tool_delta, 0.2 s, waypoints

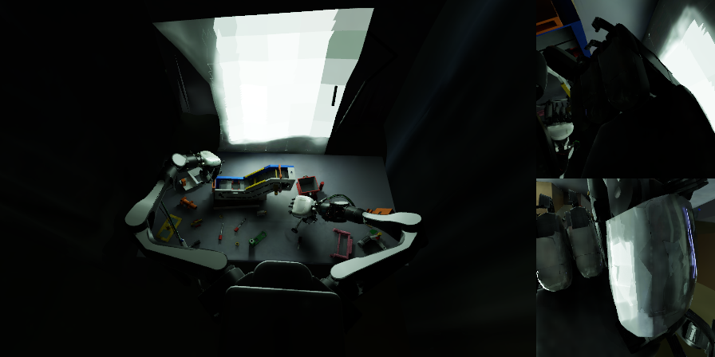R 176 1177 533, -13 97 -21, 86 1 -51, 6, tips 31 87 70, 33 55 74, 27 73 8, 43 70 -3, 56 69 -17. L -231 1065 664, 32 85 -41, 51 21 84, 0, tips 28 -81 75, 28 -54 76, 22 -72 16, 38 -71 6, 54 -70 -5. Camera 1221, 1 84 54, 100 -2 0

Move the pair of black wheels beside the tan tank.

R478476508498499481494t500500500i500500500 L500500500500500500500t500500500i500500500
